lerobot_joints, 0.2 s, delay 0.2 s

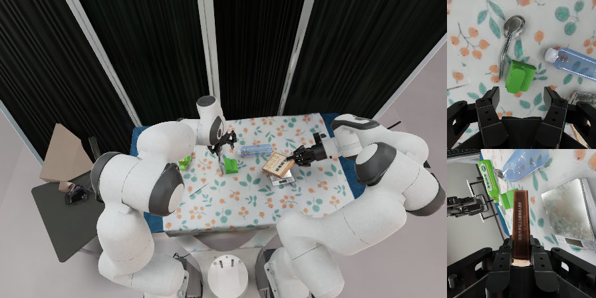R joints -71 33 36 -123 32 104 -84, 423 -337 125, -3 91 -40, -28 -40 -88, 17. L joints -20 15 -7 -123 -14 138 -82, 494 -40 153, -7 -18 -98, 35 -92 15, 60. Camera -101 -4 1174, 51 -2 -86, -9 -100 -2
{"right_j1.pos": -70.7, "right_j2.pos": 33.3, "right_j3.pos": 35.8, "right_j4.pos": -123.0, "right_j5.pos": 32.2, "right_j6.pos": 103.6, "right_j7.pos": -83.9, "right_grip.pos": 20, "left_j1.pos": -20.0, "left_j2.pos": 15.0, "left_j3.pos": -7.2, "left_j4.pos": -122.8, "left_j5.pos": -14.3, "left_j6.pos": 137.8, "left_j7.pos": -81.8, "left_grip.pos": 70}

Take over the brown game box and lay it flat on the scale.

{"right_j1.pos": -68.9, "right_j2.pos": 45.3, "right_j3.pos": 34.8, "right_j4.pos": -111.0, "right_j5.pos": 24.5, "right_j6.pos": 97.7, "right_j7.pos": -97.4, "right_grip.pos": 0, "left_j1.pos": -21.6, "left_j2.pos": 22.5, "left_j3.pos": -4.9, "left_j4.pos": -118.9, "left_j5.pos": -0.5, "left_j6.pos": 141.2, "left_j7.pos": -72.9, "left_grip.pos": 70}
